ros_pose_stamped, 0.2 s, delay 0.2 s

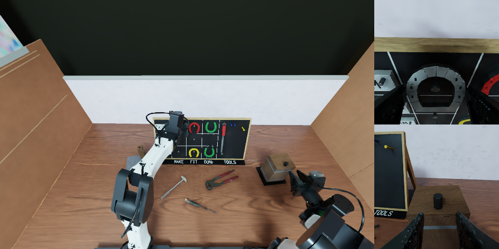R 289 -403 189, 99 11 -9, 11 -99 -1, 35. L 522 139 238, 81 0 -58, 0 -100 0, 61. Camera -44 65 849, 69 3 -72, 2 -100 -2
right_pose: {position: {x: 0.2887, y: -0.4025, z: 0.1893}, orientation: {x: -0.736, y: -0.040, z: -0.675, w: 0.041}}
right_gripper: {position: 0.0354}
left_pose: {position: {x: 0.5221, y: 0.1388, z: 0.2383}, orientation: {x: -0.890, y: 0.002, z: -0.456, w: 0.001}}
left_gripper: {position: 0.0613}

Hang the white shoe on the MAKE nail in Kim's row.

right_pose: {position: {x: 0.2886, y: -0.4027, z: 0.1891}, orientation: {x: -0.735, y: -0.040, z: -0.675, w: 0.041}}
right_gripper: {position: 0.0358}
left_pose: {position: {x: 0.5229, y: 0.1387, z: 0.2304}, orientation: {x: -0.892, y: 0.002, z: -0.451, w: 0.001}}
left_gripper: {position: 0.0209}
